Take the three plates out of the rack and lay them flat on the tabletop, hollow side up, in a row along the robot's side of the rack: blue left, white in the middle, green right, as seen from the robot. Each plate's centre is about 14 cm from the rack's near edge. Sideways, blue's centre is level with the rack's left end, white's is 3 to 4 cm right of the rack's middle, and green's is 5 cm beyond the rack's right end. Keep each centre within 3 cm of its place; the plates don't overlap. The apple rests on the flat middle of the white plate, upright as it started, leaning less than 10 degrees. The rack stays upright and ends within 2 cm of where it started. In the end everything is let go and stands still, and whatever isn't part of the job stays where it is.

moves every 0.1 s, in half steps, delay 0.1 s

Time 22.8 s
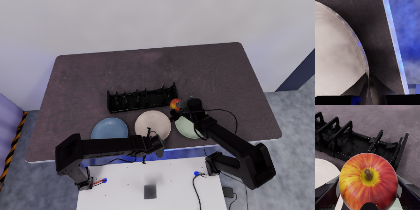C559 R522703373452552571583500556068 L488728330508589545481546413003

R460500476502488500490 L492512499500498504521
R460500478502488500490 L492510499500500504514
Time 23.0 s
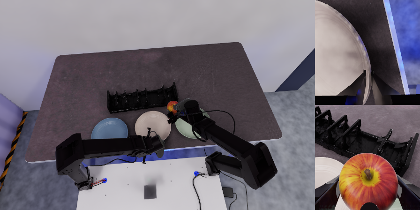C559 R518703370450552569581500559068 L488728331508588546481547414015

R458500478502490502490 L492510497
R458498478502490502490 L489494487
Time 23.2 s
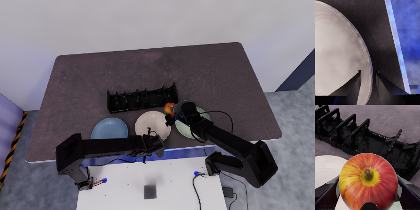C559 R515704368447552567578499563068 L488728331508588547481547414023

R458498480502490502490 L486478477
R462498482502490502490 L481454472
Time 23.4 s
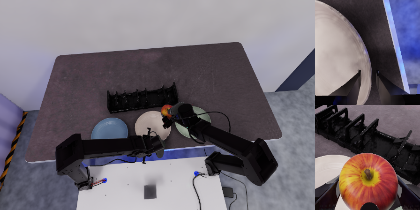C559 R510704365444552565576500565068 L488727330508588546480547414023

R465496484502492502490 L473440471
R471494489504494502490 L470446475
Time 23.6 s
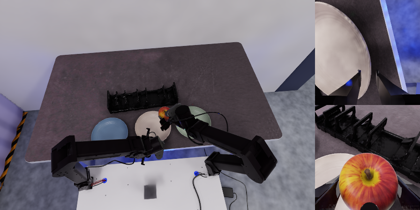C559 R507705363442553562573500568068 L487721327508588546480547414023

R471496491504494502490 L455456483
R469496489504494502490 L438462494
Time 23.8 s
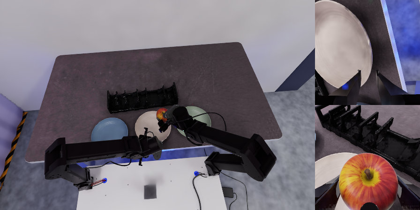C559 R504706361441553561572499570068 L484716326508588546480547414023

R471496489504496504490 L436466500
R473500491504498504490 L436468500497498506500
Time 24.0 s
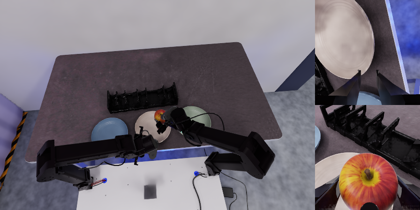C559 R502707360440553560570499571068 L479711326508588547481548414023

R473506491 L434468499495500506500
R475510489502498502490 L436472500496500504500
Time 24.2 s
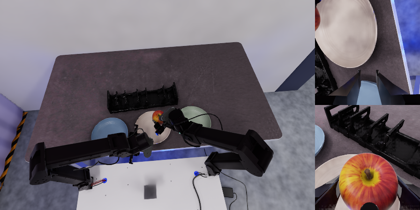C559 R499707359439552560569499572068 L474707326508588547482548414023

R477516490 L444478498496502504500
R475524489 L450482497496502504500
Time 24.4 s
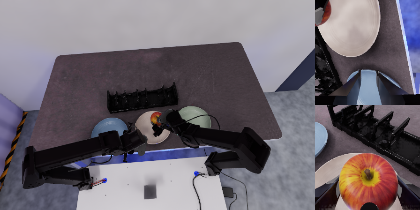C559 R497709357438552559569499573068 L468703327508588548482548414023

R481534492 L468494495496502504500
R486536499 L484504494496502504500
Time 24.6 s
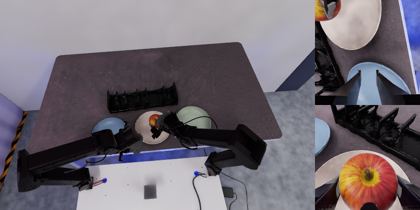C559 R495713356438553558568499573068 L465701327508588548482548414023

R492532501 L495508493496500504500
R494528503 L495506493
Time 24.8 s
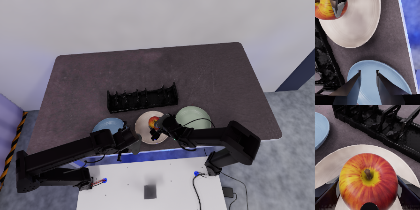C559 R494718355439553559568499573068 L464701327507588547481548414023

R496520504 L497506494
R496512504 L497506494
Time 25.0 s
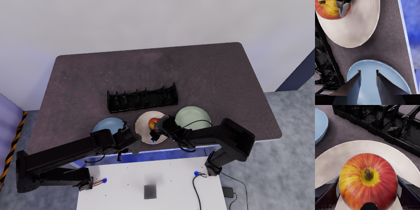C559 R494721355438553559569499573068 L464701327507588547481548414023

R496504504 L498504496
R498502504 L498504498
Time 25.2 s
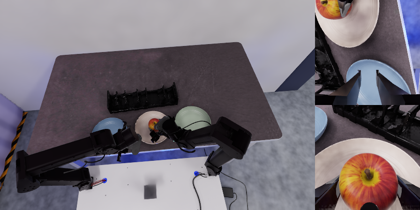C559 R493722355438552559569499573068 L463701327507588547481547414023

R500500502502500502524
R500498502500500502524
